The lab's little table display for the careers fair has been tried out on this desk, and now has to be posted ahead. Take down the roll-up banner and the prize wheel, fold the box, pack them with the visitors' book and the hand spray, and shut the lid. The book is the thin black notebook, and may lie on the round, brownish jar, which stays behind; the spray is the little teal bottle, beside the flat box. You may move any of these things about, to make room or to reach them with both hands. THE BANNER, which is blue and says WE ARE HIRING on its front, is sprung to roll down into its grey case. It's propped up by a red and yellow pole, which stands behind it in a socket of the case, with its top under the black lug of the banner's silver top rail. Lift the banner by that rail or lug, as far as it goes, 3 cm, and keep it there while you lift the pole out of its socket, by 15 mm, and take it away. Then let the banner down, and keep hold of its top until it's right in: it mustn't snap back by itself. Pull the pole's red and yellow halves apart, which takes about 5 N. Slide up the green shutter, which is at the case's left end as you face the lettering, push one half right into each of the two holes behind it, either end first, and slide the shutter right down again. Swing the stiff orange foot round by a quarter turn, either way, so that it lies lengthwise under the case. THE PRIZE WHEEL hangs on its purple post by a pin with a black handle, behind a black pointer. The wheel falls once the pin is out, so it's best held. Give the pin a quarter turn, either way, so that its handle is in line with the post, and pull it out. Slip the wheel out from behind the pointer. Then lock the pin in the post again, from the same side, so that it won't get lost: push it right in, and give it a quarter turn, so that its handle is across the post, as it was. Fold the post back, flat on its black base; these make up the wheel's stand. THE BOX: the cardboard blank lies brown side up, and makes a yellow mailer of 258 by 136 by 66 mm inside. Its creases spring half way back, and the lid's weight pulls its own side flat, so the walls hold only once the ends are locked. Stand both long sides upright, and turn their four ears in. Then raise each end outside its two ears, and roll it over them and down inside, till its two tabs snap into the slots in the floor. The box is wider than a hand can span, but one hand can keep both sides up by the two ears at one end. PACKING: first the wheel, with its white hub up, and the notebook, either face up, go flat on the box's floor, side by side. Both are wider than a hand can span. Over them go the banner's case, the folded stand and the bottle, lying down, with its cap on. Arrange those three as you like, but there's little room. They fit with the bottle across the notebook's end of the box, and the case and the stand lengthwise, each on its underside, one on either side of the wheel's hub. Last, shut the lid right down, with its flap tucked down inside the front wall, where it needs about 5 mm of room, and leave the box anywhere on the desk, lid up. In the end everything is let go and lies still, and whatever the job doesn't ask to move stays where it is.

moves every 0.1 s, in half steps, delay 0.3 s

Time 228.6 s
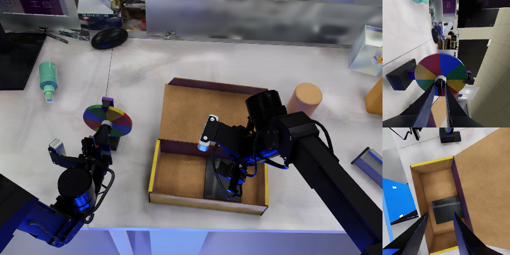C559 R529685339453586520537498593047 L460689361511505599496400506019

L526486497512500493490
L520484499512500493490
L512486499510500493490
L506490500510500493490
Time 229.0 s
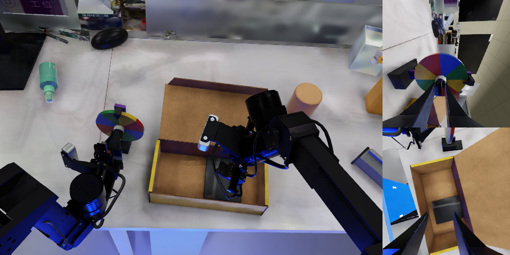C559 R529685339453586520537498593047 L466691360514504599496400505019

L502496500508500496490
L504500500506500496490
L504504500
L504506500
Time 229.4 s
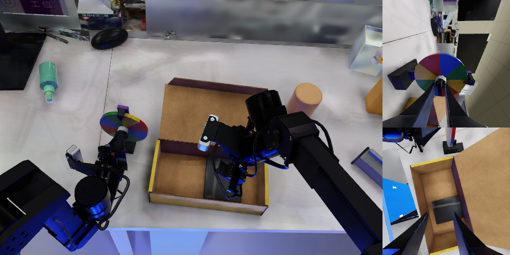C559 R529685339453586520537498593047 L468692360514501599494400502019

L502504498
L502504498
L502504498
L502504498
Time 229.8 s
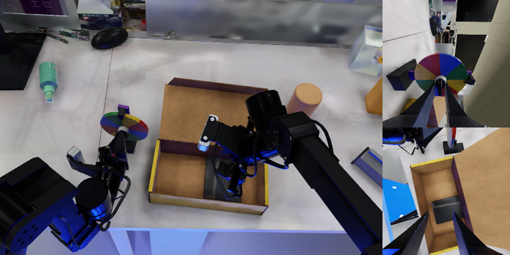C559 R529685339453586520537498593047 L468693360513498599492400499019

L502504498
L502504498
L502504498
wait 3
L500502500500500502514
L500502500500500502506
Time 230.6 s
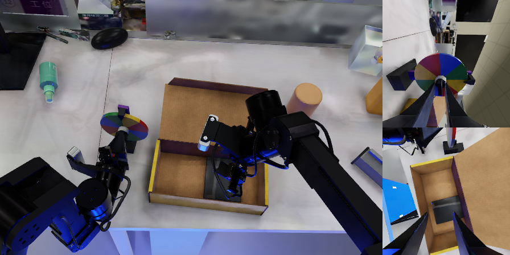C559 R529685339453586520537498593047 L468693360513498599492400499019

hold
L498494502
L498496502
L498496502
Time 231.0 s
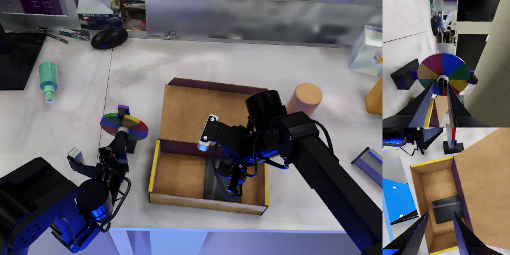C559 R529685339453586520537498593047 L468694360513499599493400500026

L498496502
L498496496
L498498492
L498498494500498498475
L500496498500498498475
L500494500502498498488
L498504500498500500494
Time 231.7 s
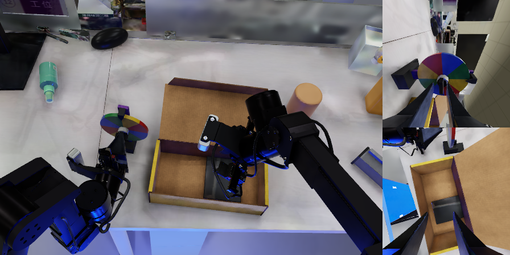C559 R529685339453586520537498593047 L468694359513499599493400500025

L498502500498500500494
L500502500498500500494
L500504498
hold
hold
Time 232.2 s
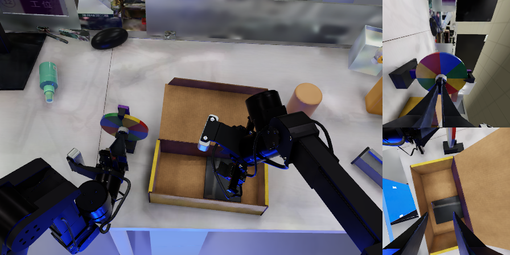C559 R529685339453586520537498593047 L468693359513498599492400499007

hold
L498500498484500503494
L498498498468500506494
L498500498456498508494
L500504496454498508494
L500508496454500508494
